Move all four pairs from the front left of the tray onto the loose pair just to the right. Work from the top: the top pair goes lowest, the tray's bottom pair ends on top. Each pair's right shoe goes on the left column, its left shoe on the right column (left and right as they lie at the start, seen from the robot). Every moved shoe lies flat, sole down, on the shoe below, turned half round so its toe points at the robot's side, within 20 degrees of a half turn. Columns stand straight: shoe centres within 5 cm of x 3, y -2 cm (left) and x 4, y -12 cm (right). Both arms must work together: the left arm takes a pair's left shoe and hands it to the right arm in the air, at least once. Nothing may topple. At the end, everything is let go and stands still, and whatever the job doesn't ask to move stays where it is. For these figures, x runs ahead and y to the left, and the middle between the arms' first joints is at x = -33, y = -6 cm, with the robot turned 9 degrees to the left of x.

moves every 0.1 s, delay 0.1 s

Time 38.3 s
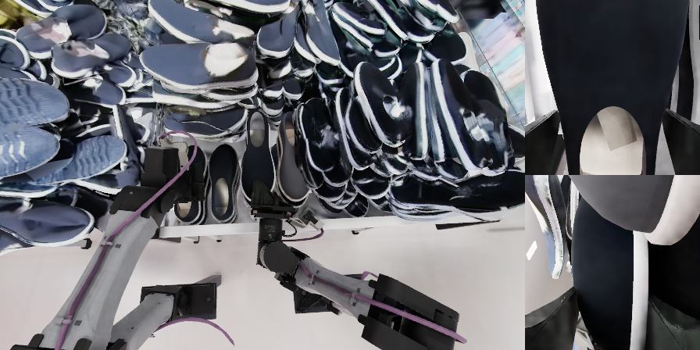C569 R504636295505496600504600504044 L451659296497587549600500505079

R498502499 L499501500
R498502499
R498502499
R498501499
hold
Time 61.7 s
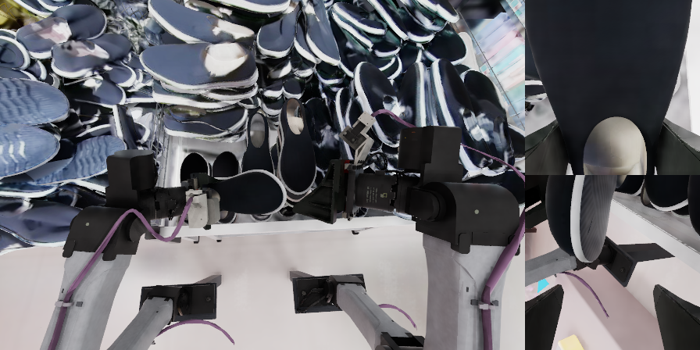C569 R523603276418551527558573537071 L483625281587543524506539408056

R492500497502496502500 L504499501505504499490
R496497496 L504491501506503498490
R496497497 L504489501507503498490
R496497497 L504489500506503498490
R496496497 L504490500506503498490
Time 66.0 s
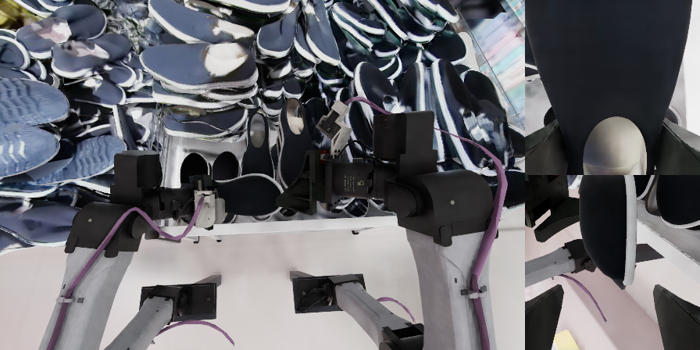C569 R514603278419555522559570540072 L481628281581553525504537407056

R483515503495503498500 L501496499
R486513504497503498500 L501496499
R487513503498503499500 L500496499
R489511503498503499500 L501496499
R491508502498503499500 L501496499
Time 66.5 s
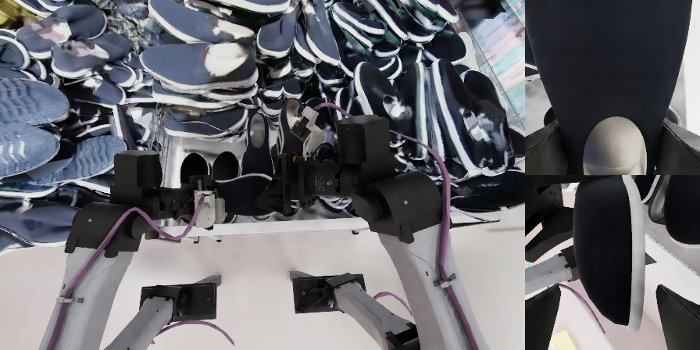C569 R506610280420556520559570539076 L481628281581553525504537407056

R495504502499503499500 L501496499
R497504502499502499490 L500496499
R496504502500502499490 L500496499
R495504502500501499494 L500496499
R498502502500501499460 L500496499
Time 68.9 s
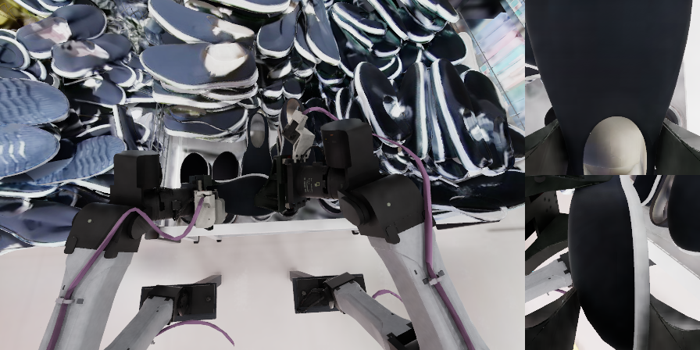C569 R502612280420557520560571537043 L481628281581553525504538407056

L498500500500500500525
L489495496499500500518
R498498499 L481493492
R497497498 L469486492
R497497498 L462482493503502500500
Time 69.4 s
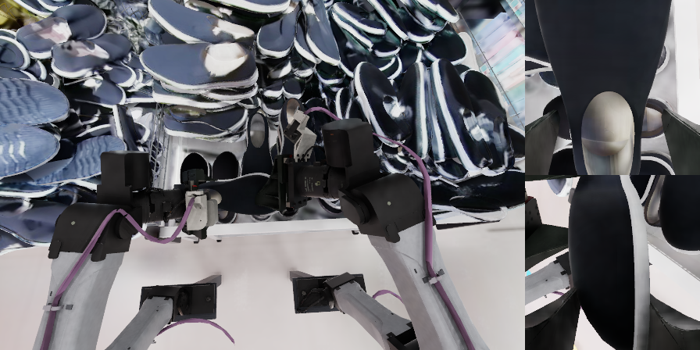C569 R503613280422559521562570536042 L477624278581553524506534406079

R497496499502503504490 L464484497505496501500
R496496499503507506490 L469488501507491501500
R497497497502513509490 L471495496501483502500
R498498493500518511490 L470498490496477501500
R497497493500523514490 L469503487491471501500
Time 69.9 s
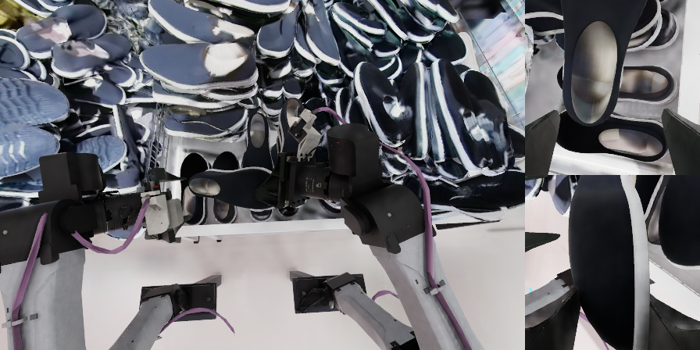C569 R503612283421552532561571535042 L463617277577553537518537409079

R496499494499527516490 L466512489487466501500
R498501497498531518490 L467524490482462499500
R499503502497534519490 L468532491478459498500
R502503507497538520490 L470540493475457497500
R505503512498541521490 L471545496475455497500
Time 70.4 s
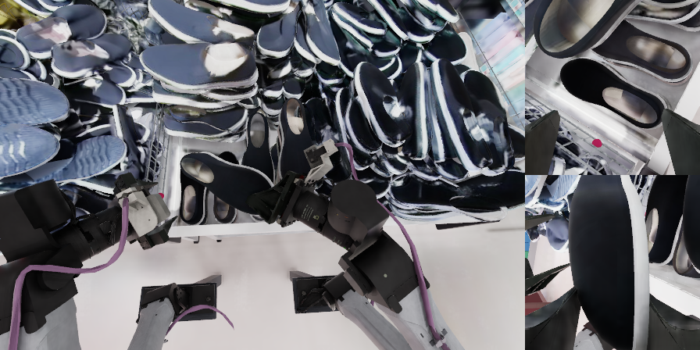C569 R499610279425531558552582524042 L453615275556555562552535422079

R509503517499543522490 L475553500474454497500
R513502521500545522490 L477557503474453497500
R517503523501546522490 L479563509474453497500
R520504523502546522490 L479567514475452498500
R522509524501544520490 L485573521476453499500
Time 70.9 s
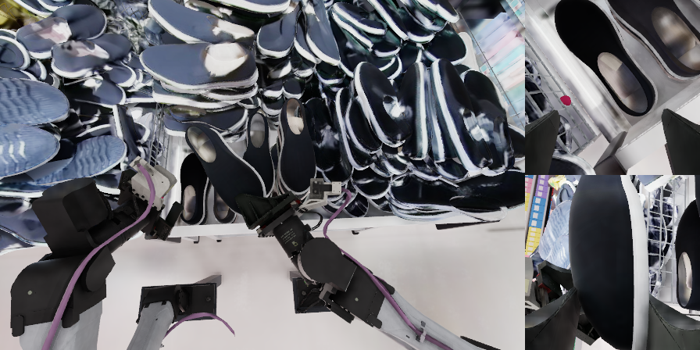C569 R496609280449510585532594509042 L450627280528567569584518448079

R524514523500542518490 L490579526476454501500
R524516522500536516490 L489576524478458501500
R523518519500531514490 L484569520481461501500
R522521519500524511490 L484547507487467500500
R518523518499517509490 L489533495490473498500
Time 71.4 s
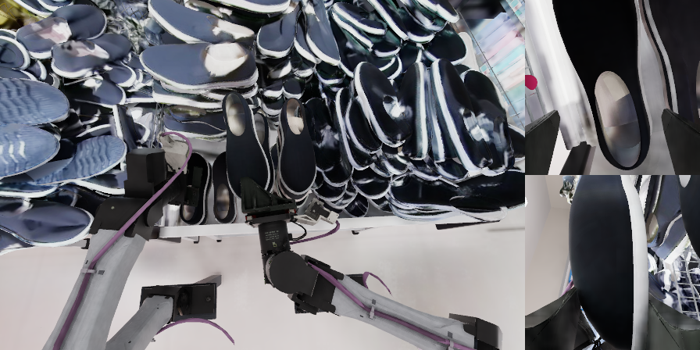C569 R499610288488498599508600503042 L451651295504582557599504486079

R514527512499512506490 L494516493496482498500
R510527506499509505490 L497506496499489499500
R507522501499506502490 L496507496499494501500
R506516500499504500490 L495507496499496503500
R506509499 L494507495499496503500
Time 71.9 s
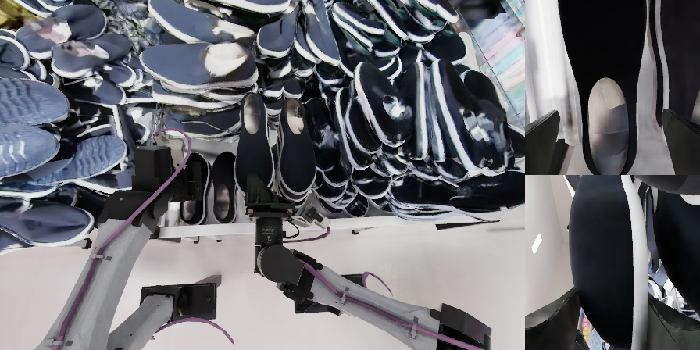C569 R501617292501497600501600503042 L451653297501583556600498501079

R505507498 L493507495498497504500
R504508498 L493508495498497504500
R504508498 L493507495498497504500
R504508498 L493507495498497504500
R504508498 L493507495498497504500
R504508498 L493507495499497504500
R503505498 L493507495499497504500
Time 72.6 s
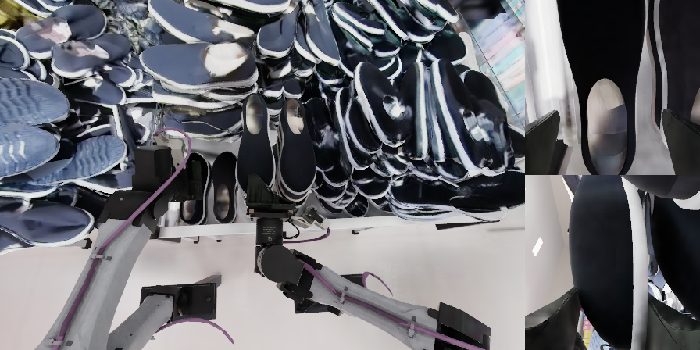C569 R502618292502497600501600503042 L451653297501583556600498502079

R502504498 L493508495498497504500
R502504499 L494508495498498503500
R503504499 L494507495498498503500
R502504499 L494508495498498503500
R502504498 L494508495498498503500
R502504498 L494508495498498503500
R502504499 L494507495498498503500
R502504499 L494508495498498503500
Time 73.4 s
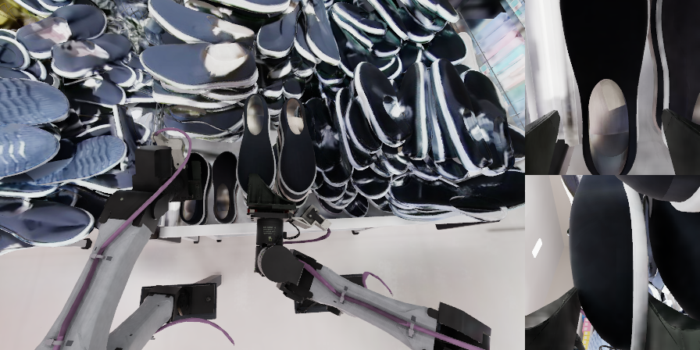C569 R502618292502497600501600503042 L451653297500583556600499503079

R502504499 L495507495498498503500
R502504499 L495508494498498502500
R502504499 L496507495498498502500
R502503499 L496508495498498502500
R501501499 L496508495498498502500
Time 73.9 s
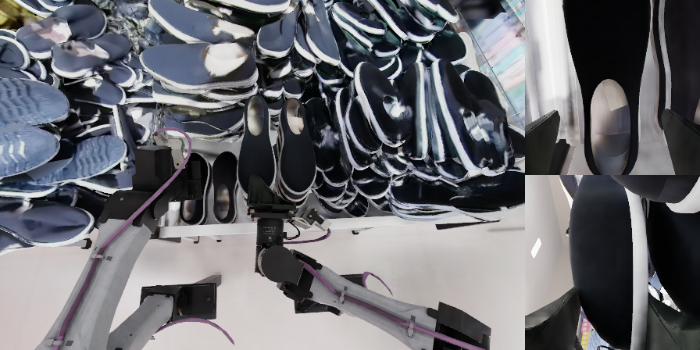C569 R502619292502497600501600503042 L450653297499583556600499503079

L496508494498499502500
L496508494498499502500
L496508494498499502500
L496508494498499502500
R499501502 L496522493496498502500
R498503506500500499490 L497534492495498503500
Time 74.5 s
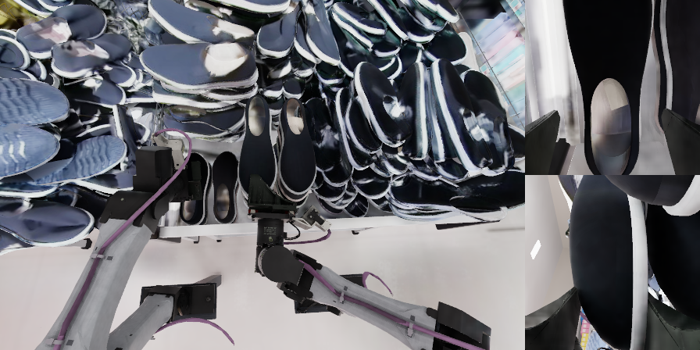C569 R503619292503497600501600503042 L450654297498583556600500504079

R498505507 L497545490493498503500
R498507507 L497547490492498502500
R498505506499499499490 L496543491492498502500
R497505504 L497536491493498502500
R497505503 L497530492494498502500
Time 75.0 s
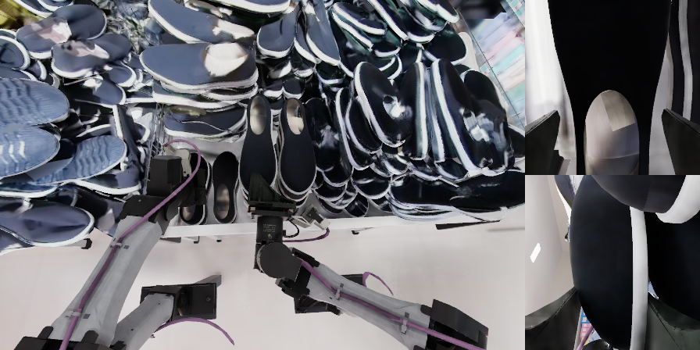C569 R503620293505498600501600502042 L450667296497585552600501504079

R496505502499498499490 L497527493494499501500
R497506502 L497524493495499501500
R497505502 L497519493495499501500
R497505501 L498511494496499501500
R497506501498498498490 L498506496
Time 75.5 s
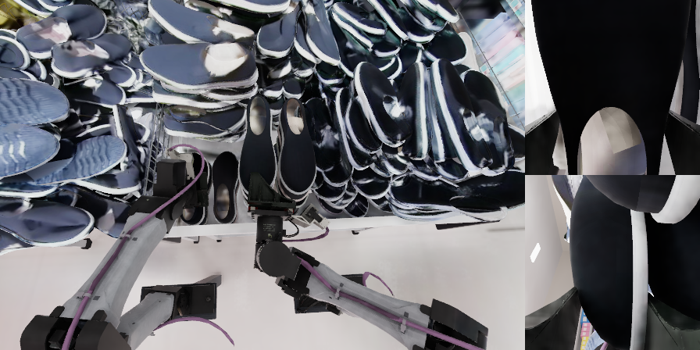C569 R503621293504498600500600502042 L450673295497587550600501505079

R497506501498498498490 L499502498498500500500
R497504501 L499499500
R497501500 L499497501
R498501500 L500496502
R498501500 L500496503
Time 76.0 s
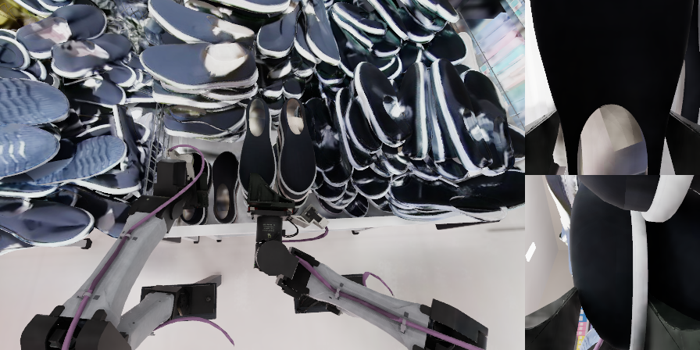C569 R503623293504500600502600500042 L450673295497587549600501505079

R498502500 L500498502
R498502501
R498501501
R498501501
R498501500
R498501500
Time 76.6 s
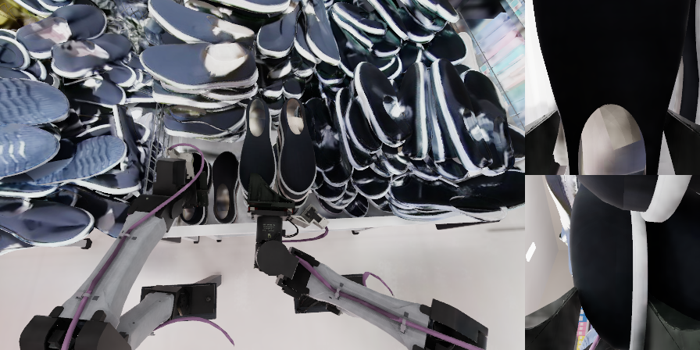C569 R503623293504500600502600500042 L450673295497587549600501505079

R498501500
R498501501
R498501500
R498501500
R498501500
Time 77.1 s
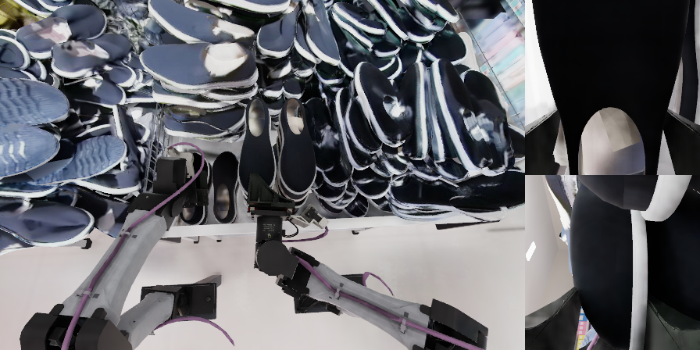C569 R503623293504500600502600500042 L450673295496588548600501505079

R498501500
R498501501500499499531 L500501500501500500463
R499501501500500499531 L500500500501500500463
R498502500499499499522 L499501500500500500478
R498505501498500497500 L498501500500500501486
R499504501499500497500 L499501500501500501486
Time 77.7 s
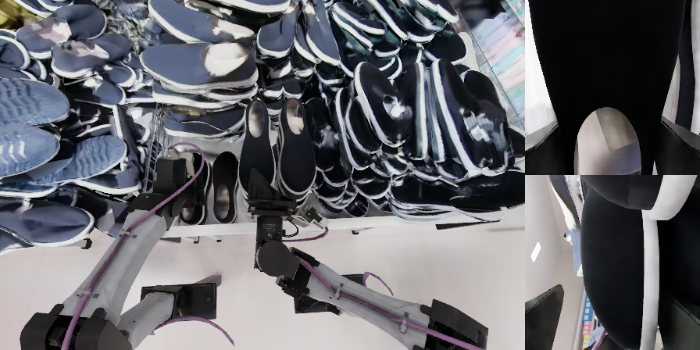C569 R503622293503499600499600501071 L451673295497588548600500505056

R499503501499500497500 L499501500501500501487
R499504501499500496500
R492504495499497496500 L496488504
R486504488499495496500 L493476509500500501490
R477504478499492496500 L491463508494511499490
R472504471499489496500 L489456509491523497490
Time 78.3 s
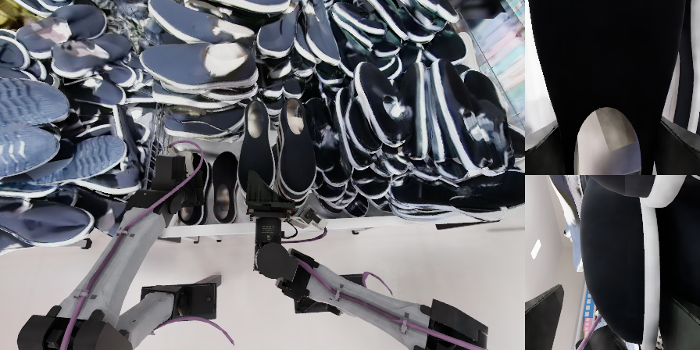C569 R500622291500499600499600501071 L450669295497590544600501505056

R471504466499488496500 L495456508489533494490
R472504463499489496500 L504458508489540492490
R480491470499484494500 L511453488501543495490
R488478479500479491500 L513447469513543498490
R497453490501471493500 L511435466522541500490
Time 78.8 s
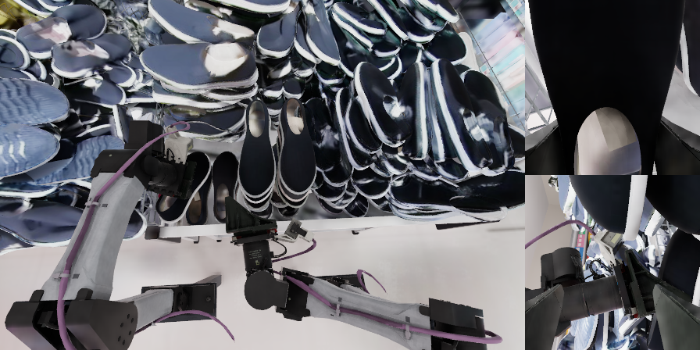C569 R490624278480503598508600499071 L448653292514596523595494469056

R498438494502464493500 L510427475528540502490
R502437497503460490500 L508430491527537502490
R501441494505456486500 L507431502526535501490
R502448489508454483500 L509434506526534500490
R503451484510452481500 L511434508527532498490
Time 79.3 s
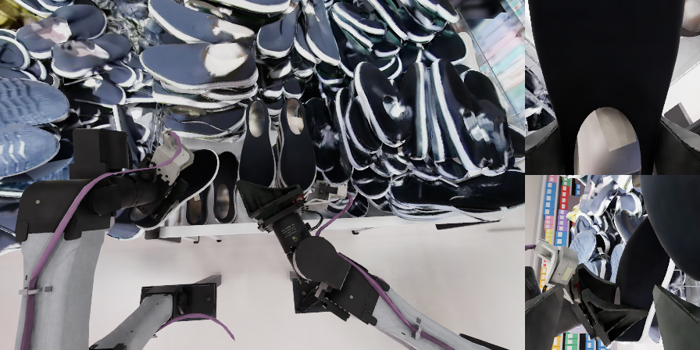C569 R498605284451512587523597500071 L449626283526588541573510432056

R508456481512451481500 L523439507528533496490
R514457482514451482500 L533442507528534495490
R521469486515451483500 L546450504528535493490
R528472489516450486500 L555454502528535491490
R530476491518454491500 L563460500527535490490
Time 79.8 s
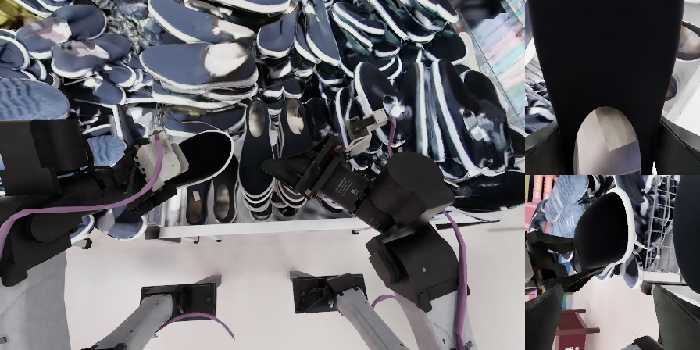C569 R511591289424525560541590515071 L457606286545571554545534417056

R529476494522457495500 L565462496526534489490
R524480496525464498500 L559475494520530490490
R520482504529471499500 L552489494513526492490
R505490505529480500500 L532511498503516497490
R493497506527487501500 L515525502496509501490
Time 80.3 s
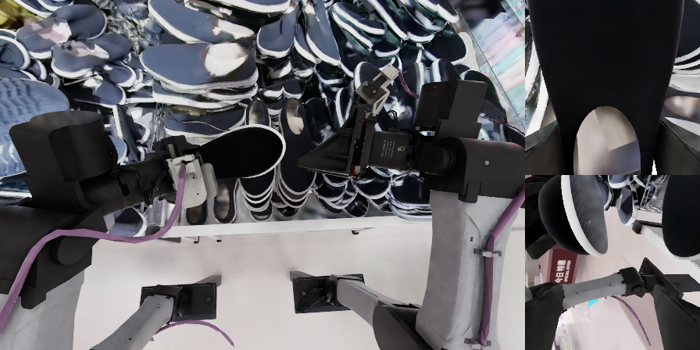C569 R522588291408530526537587532071 L477596289570551550519555418056

R491497499517493501500 L506523503496505501490
R493498490504495502500 L504514502498504500490
R496495491501497502500 L504505498500503500490
R497495492501497502500 L504500497502503499490
R497496492501497502500 L504500498502503499490
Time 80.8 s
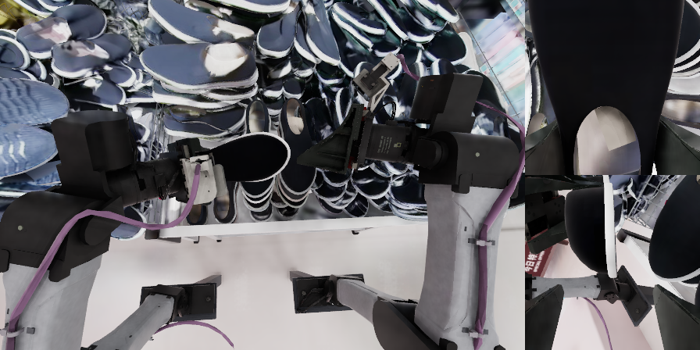C569 R522588294407526526536579549071 L479602291571554545515551415056

R497495492502497502500 L504500497502503499490
R497495493502497502500 L504501497501503499490
R497495492502497502500 L504501497501503499490
R497495493502497502500 L504500497501503499490
R497495493502497502500 L504500497501503499490
R497495492502497502500 L504500497502503499490
R497495493502497502500 L504500498502503499490
R497496493502497502500 L504501497501503499490
R482497495502496502505 L504500497501503499490
R468498497502496501505 L504500497502503499490
R467499494497497501500 L504500498502503499490
R472504493492500500500 L504500497501503499490
R477507497492502500500 L504501497501503499490
R479509497493502499500 L504500497502503499490
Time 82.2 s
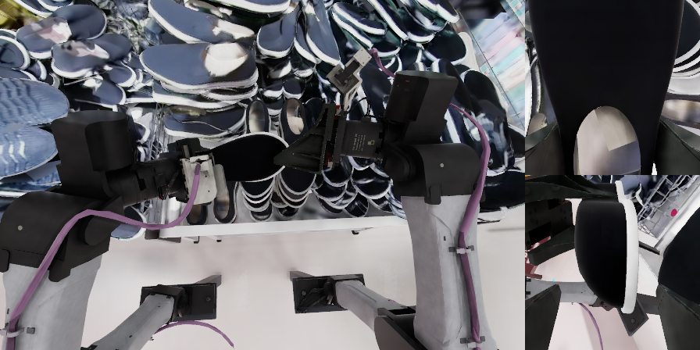C569 R510588294405524522532576557076 L479602291571554545515551415056

R483507497494502499500 L504500498501503499490
R487505497496502499500 L504500497501503499490
R490504497498501500490 L504500498501503499490
R491503497498501500490 L504500497502503499490
R492503496498501500494 L504500497502503499490
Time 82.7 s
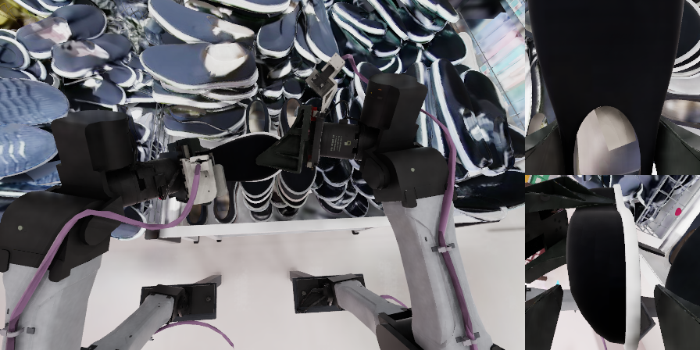C569 R504591295406525522533578553069 L479602291571554545515551415056

R496501496499501500461 L504500497501503499490
R500500496499500500461 L504501497501503499490
R502500496500500499477 L504499497501503499490
R501500496500500499483 L503499497
R501499496500500499484 L502499499501501499490
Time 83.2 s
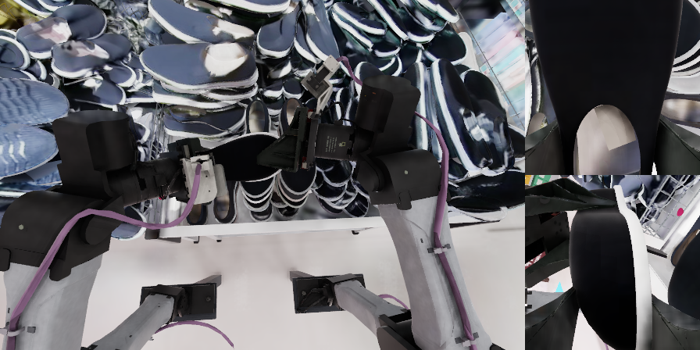C569 R502591294406525522533579552044 L479602291571554545515551415056

R501499497500500500484 L500498500501500500490
R501499497 L500498500
R501499497 L500498500
R501499497 L500498500
R501499497 L500497500
R501499497 L500498500
R501499497 L500497500
R501499497 L500497500
R501499497 L500497500
R501499497 L500497500
R501499497 L500497500
R501499498 L500497501
L500498501
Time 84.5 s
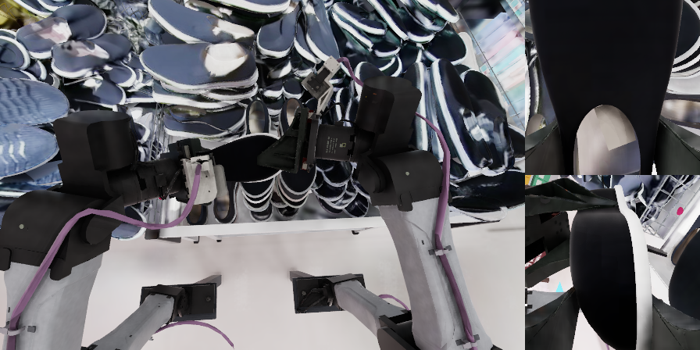C569 R503591294406526523534579552044 L479602290571554545515550415056

L499498501
R499500498 L499498501
R499500498 L499498501
L500498501
L499498500501500500517
L498497500501500500517
L490492495501500500513
L484489489
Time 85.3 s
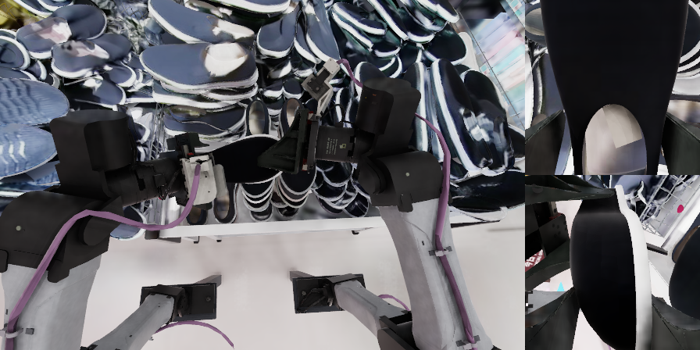C569 R503592294406526522534579551044 L479601290571554545515551415071

L474481484
L471475480502503499500
R502498500501503502490 L470479479503498496500
R504498500500508504490 L471486480505493495500
R508499499497514507490 L470499479502487492500
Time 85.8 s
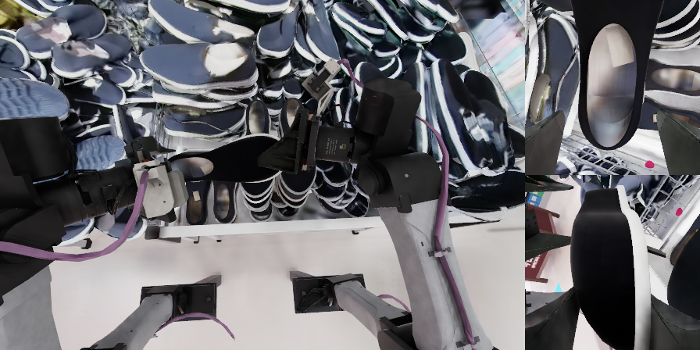C569 R503592294406524524534578553043 L465594284566556550522550416071

R511499500494520509490 L469507478499483491500
R514500503491526512490 L475524484493480489500
R516502506488529514490 L480536493488478487500
R518503510487533516490 L489550500483474485500
R520504514486537518490 L494559504479470485500
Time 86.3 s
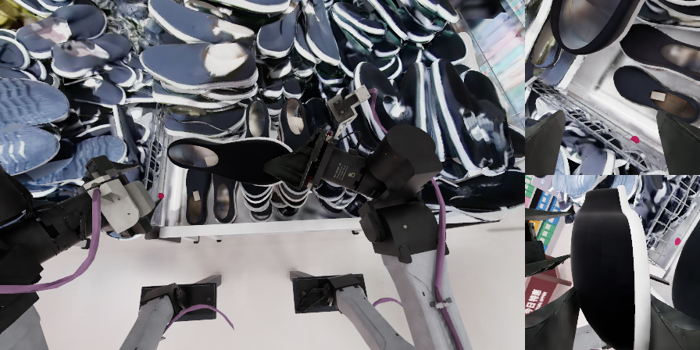C569 R507591290412512545535581547043 L452599279554551567547548426071

R523503516487540520490 L503568506475466484500
R524502517489541521490 L508574508472463484500
R527502519490543521490 L511579510470460485500
R530502521491545522490 L511581512469458486500
R533502522492546522490 L511580513471457488500
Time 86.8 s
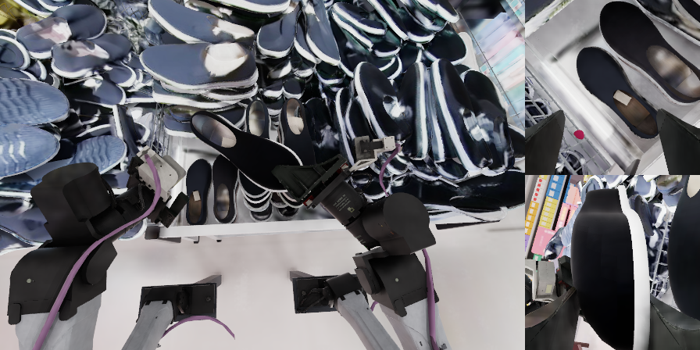C569 R513595289435502576531592523043 L458621286539560570576522439071

R537502522493548522490 L512579514471457489500
R540504522493548521490 L513574512474460490500
R542505520494547520490 L513568510477462490500
R542507517495545519490 L512558505480465491500
R540509514495542518490 L511550502482469491500
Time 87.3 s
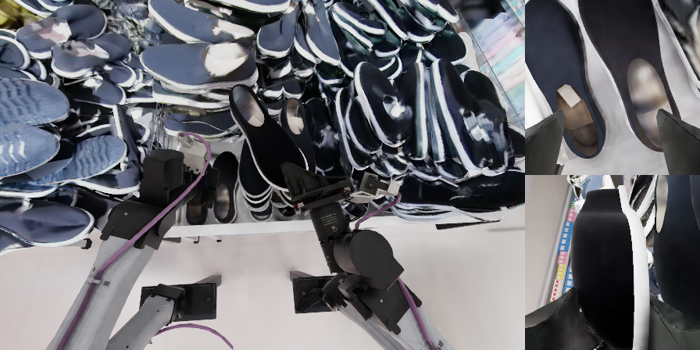C569 R518597291475499597517598505043 L466647295520577561596496474071

R537513511496538516490 L507536497487474491500
R532516509496533514490 L503526494490478491500
R525521506497526510490 L503511494495486493500
R519521504498520508490 L506502498499492494500
R514514503499514506490 L505503498499496497500
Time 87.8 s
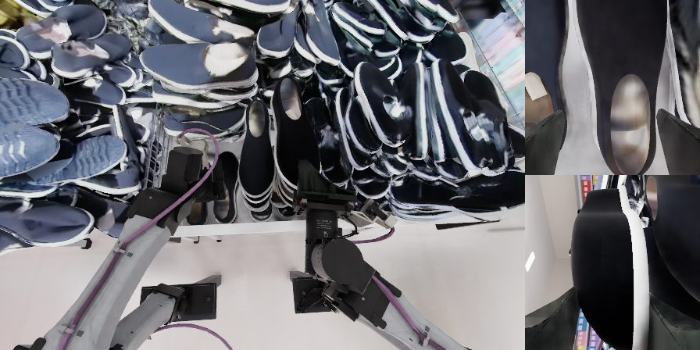C569 R527603292509502600502600498043 L470654297514582556598483502071

R509507503500510504490 L503504497
R505502502500507503490 L501504497
R503502502500505502490 L501504497
R502503502500504501490 L500504497
R501503502500503501490 L500504497
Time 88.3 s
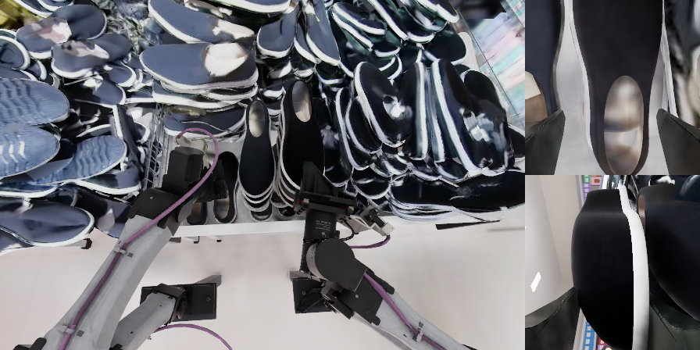C569 R530605292517502599498600498043 L470654297514582556598480504071

R501503502499503500490 L501504497
R501503502499503500490 L501504497
R501502502499503500490 L500504497
R502502502500503501490 L500504497
R501501502500503501490 L500504497
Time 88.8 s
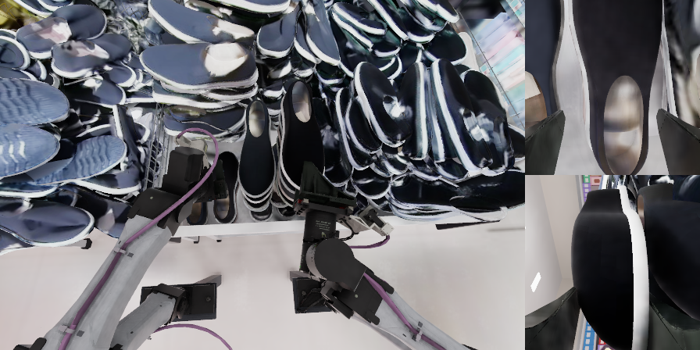C569 R530605292517502599498600498043 L470654297514582556598480504071

R501502502500503501490 L500504497
R501502502500503501490 L500504497
R502502502499503500490 L500504497
R502502502499503500490 L500504497
R501502502499503500490 L500504497
R501500502500503501490 L499504497
R502500502500503501490 L499504498
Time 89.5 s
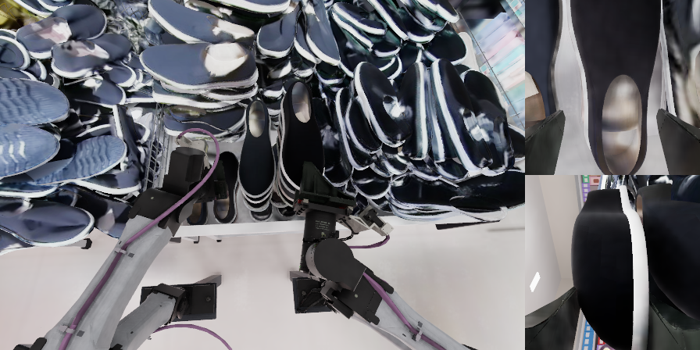C569 R530605292517502599499600498043 L471654297514582556598480504071

R501501502500503501490 L498503498
R501501502500503501490 L498503498
R502502506501502500490 L503516498498500500500
R504504511502501499490 L507529497497500500500
R503507512 L507541495495501501500
R500510511500500496490 L505544493493500502500
R497508509500499497490 L502539493493500502500
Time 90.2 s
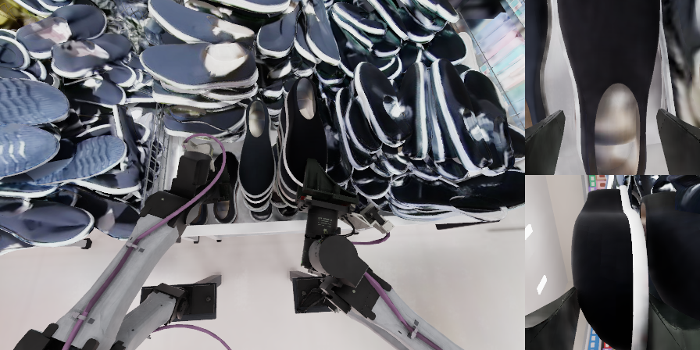C569 R531605295518499598497600501043 L474661298515582555598479503071

R497509507499499497490 L501532495494500501500
R498509505498500497490 L501527496495500501500
R498507504 L500524495495500501500
R499506504 L500522494495500501500
R500506504 L499518494496500501500
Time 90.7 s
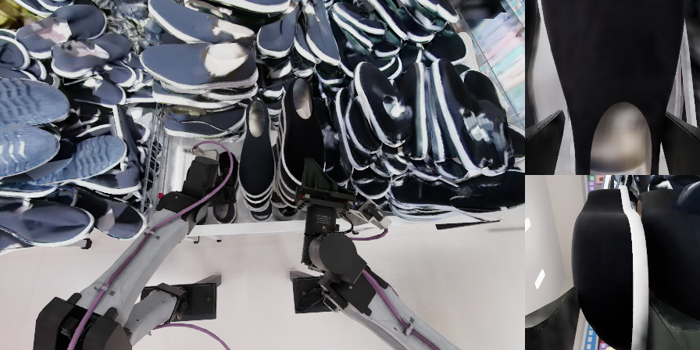C569 R531607296516499599499600501043 L475671297515584552598480504071

R499506504498501498490 L499511495496500500500
R499506504 L499505496497500500500
R498506503 L499501498
R498506503498500499490 L499499499
R498506503
